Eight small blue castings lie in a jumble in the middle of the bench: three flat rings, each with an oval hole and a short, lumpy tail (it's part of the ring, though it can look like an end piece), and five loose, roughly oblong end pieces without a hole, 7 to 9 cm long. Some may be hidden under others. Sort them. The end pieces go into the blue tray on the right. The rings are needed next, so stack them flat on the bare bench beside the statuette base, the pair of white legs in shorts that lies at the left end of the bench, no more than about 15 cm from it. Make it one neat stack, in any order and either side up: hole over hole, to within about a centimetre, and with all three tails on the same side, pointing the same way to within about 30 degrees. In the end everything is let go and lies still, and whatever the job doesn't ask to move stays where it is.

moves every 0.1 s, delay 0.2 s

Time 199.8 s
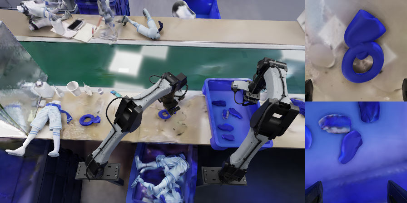C561 R625697361499600498532502595070 L522720358499600498555499417098

L502511495
L500510497
L500508498
L500506499
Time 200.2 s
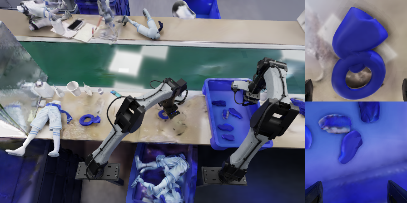C561 R625697361499600498532502595070 L523726357498600497554499416098

L500506499
L500506499
L499507498
L499506498
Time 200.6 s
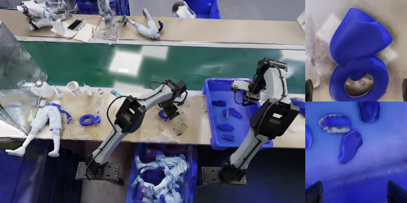C561 R625697361499600498532502595070 L523729357499600498555499416098

L499503498
hold
hold
hold
